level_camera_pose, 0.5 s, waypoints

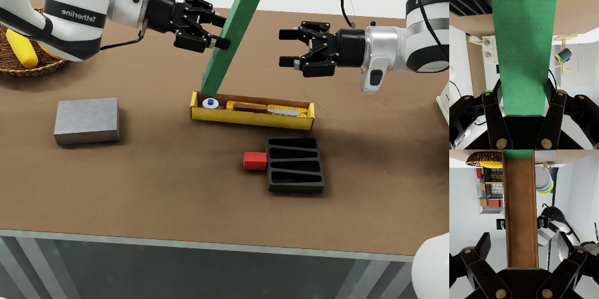R 130 522 740, -99 8 7, -7 0 -100, 87. L 26 504 752, 95 29 -5, 7 -5 100, 64. Camera 721, 3 75 66, 100 -4 0
R533631435401508507493500400087 L506626438595529495507495600064

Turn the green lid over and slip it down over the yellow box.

R565620431426567506491499400088 L515632435557581509506485599024
